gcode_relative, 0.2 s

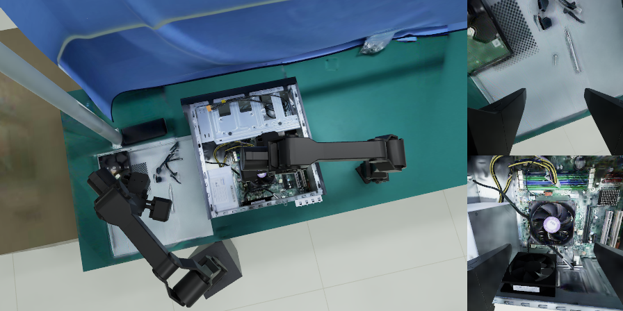R 181 10 181, 5 11 -99, -33 -94 -12, 86. L 283 372 145, 1 -4 -100, -69 -73 2, 60. Camera 134 168 1140, 13 -10 -99, -52 -85 1

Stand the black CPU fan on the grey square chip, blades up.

T1 G91 G1 X-0.8 Y-2.5 Z11.5 A0.9 B-0.6 C0.0 S86.0
T2 G91 G1 X0.0 Y0.0 Z0.0 A0.0 B0.0 C0.0 S60.1
